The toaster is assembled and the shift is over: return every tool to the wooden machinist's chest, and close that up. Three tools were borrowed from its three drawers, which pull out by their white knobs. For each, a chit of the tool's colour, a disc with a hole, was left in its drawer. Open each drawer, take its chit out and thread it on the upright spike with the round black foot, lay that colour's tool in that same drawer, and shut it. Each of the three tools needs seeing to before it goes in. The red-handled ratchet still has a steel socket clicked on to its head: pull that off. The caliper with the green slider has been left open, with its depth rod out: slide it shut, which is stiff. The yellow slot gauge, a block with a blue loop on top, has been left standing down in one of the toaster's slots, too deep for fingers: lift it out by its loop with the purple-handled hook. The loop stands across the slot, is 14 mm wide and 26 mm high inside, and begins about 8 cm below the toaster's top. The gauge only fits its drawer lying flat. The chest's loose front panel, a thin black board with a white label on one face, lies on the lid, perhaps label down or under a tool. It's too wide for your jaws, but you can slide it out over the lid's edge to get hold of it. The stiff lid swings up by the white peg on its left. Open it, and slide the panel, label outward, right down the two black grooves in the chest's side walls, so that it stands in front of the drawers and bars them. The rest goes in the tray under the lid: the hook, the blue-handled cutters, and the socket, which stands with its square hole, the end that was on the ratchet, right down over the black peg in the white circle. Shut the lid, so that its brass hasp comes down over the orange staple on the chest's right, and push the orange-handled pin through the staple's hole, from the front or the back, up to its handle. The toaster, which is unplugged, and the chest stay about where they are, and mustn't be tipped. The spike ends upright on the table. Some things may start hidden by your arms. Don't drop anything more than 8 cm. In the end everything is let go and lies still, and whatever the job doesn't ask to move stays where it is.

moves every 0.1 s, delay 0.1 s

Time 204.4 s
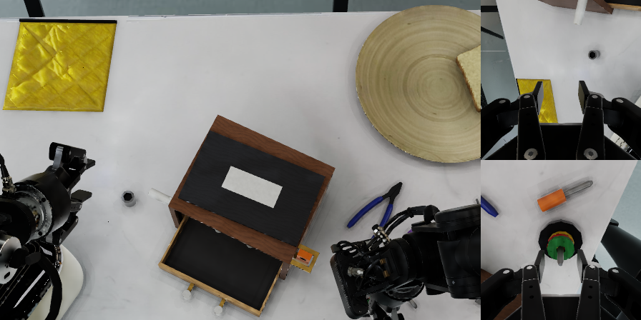C571 R554789292482598492531498405044e579663284 L446748327522584550519447582045e403651258

hold
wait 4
R502481501
R504463501
R503472505
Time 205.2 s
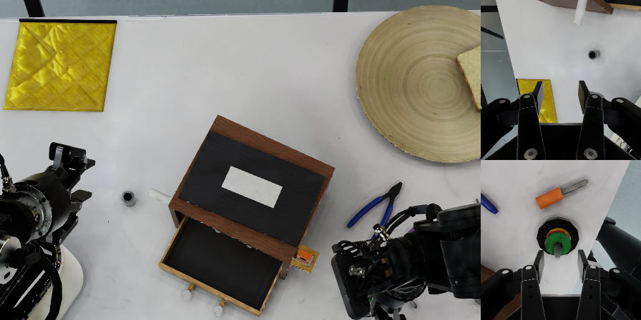C571 R554784291482598491532497405045e579660283 L446748327522584550519447582045e403651258

R502490504
R502499500
hold
hold
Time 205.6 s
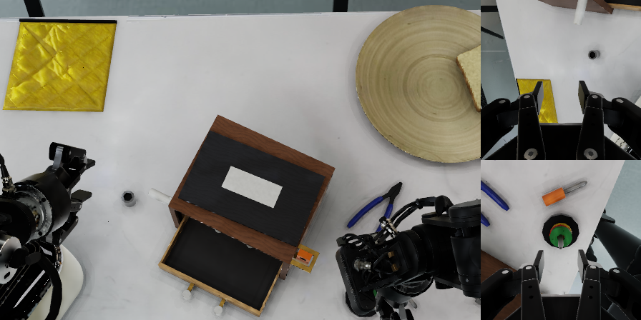C571 R555780293482598492532498405045e583655281 L446748327522584550519447582045e403651258

hold
R510502502501508503500
R518504505502515506500
R523507503501518507500
R523507504502518508500
R523507505503519508500
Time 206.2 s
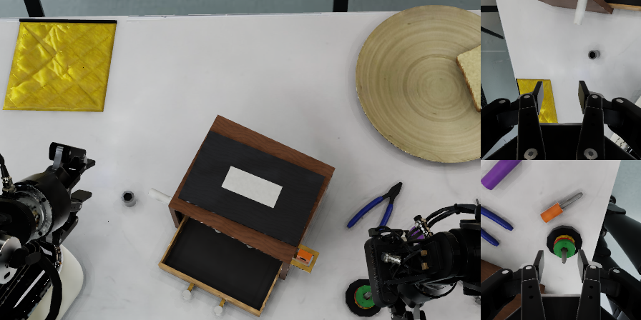C571 R562782295471596500510503401045e591658277 L446748327522584550519447582045e403651258

R524507505502519507500
R524506505502518507500
R524506505503518507500
R525506504503519506500
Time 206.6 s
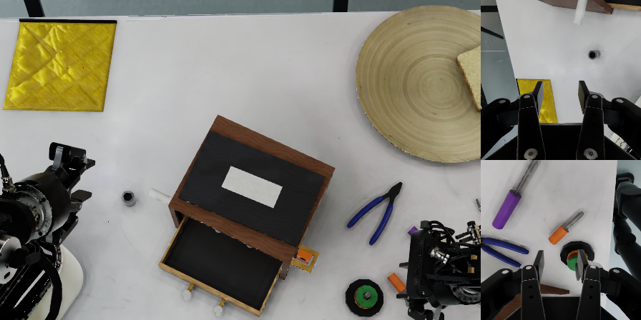C571 R569784297463592511486506401045e600661272 L446748327522584550519447582045e403651258

R525505504503519506500
R525504504504518506500
R525504504504518506500
R525503503504518506500
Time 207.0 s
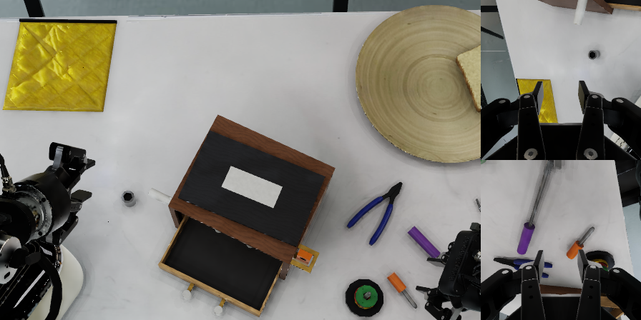C571 R580786300459587528457509410045e608665265 L446748327522584550519447582045e403651258

R526502502504518506500
R526502502504519506500
R527502502504518506500
R526501501504518506500
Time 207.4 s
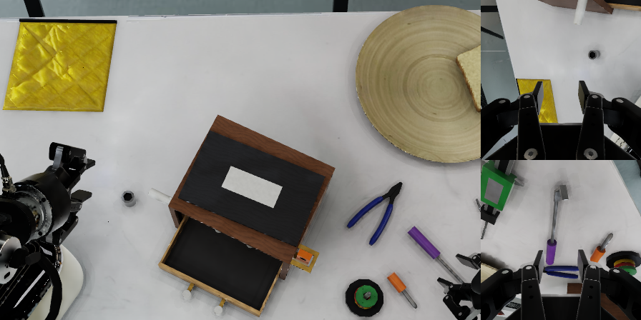C571 R588786302460582542437509423045e613667260 L446748327522584550519447582045e403651258

R527501500503518506500
R527501500504518505500
R527501500504518505500e510509482
R515501498502510503500e508506485
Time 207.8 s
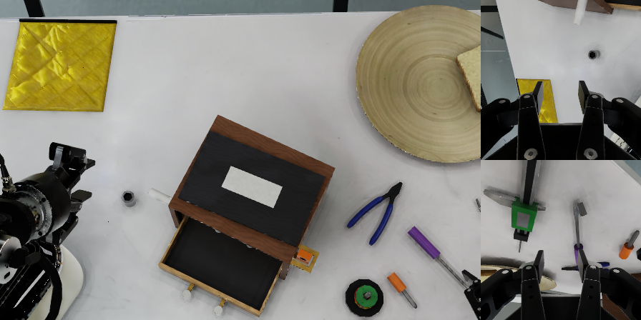C571 R598785304466575557418507443045e616671255 L446748327522584550519447582045e403651258

R515501497502509502500
R516500499503511503500
R517501499502511503500
R510501498501506502500
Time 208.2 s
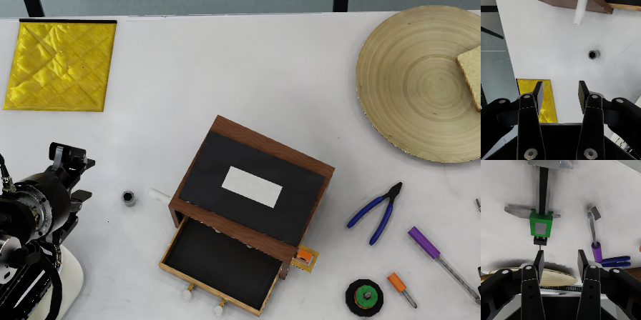C571 R604785304472571564410505456045e618673250 L446748327522584550519447582045e403651258

R507500499501504502500e504504489
R508500500502506502500e505504488
R511501497501507501500
R510501497501506501500
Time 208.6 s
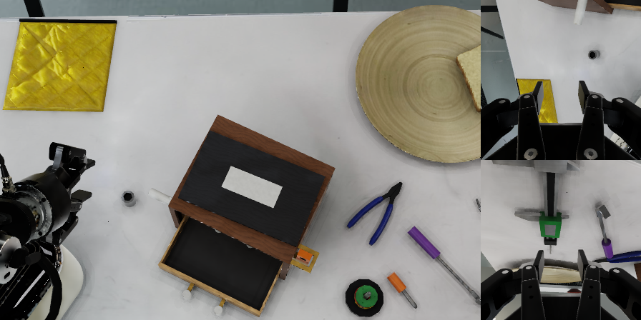C571 R608785304476569568406503465045e620674247 L446748327522584550519447582045e403651258

R508499500502505502500
R508500499501505502500
R506501499501504501500
R503500499e503502492
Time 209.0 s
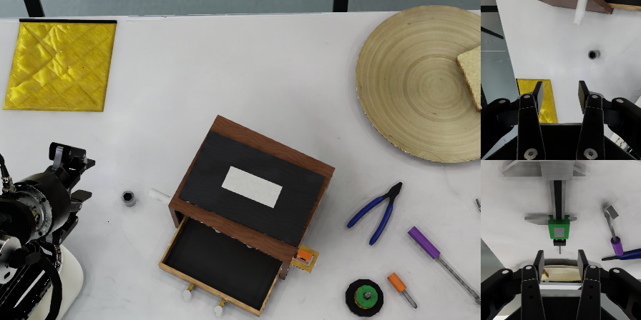C571 R610785304479567571404501471045e620675246 L446748327522584550519447582045e403651258

Re502502493
R502501498
R501501499
hold
